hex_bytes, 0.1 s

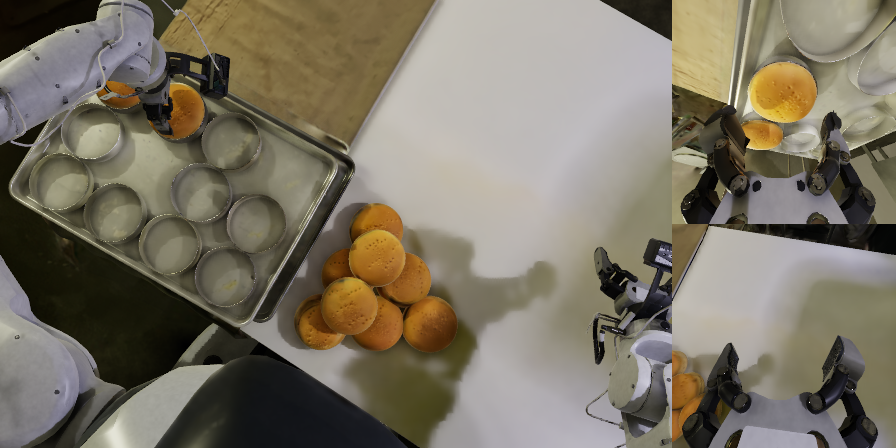R 477 977 91, 23 59 78, 96 2 -30, 119. L -297 1051 379, 0 100 0, -2 0 -100, 100. Camera 1155, 0 99 15, 100 0 0

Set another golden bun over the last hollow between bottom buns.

80080080080080080000080A7FF8328008008002B8
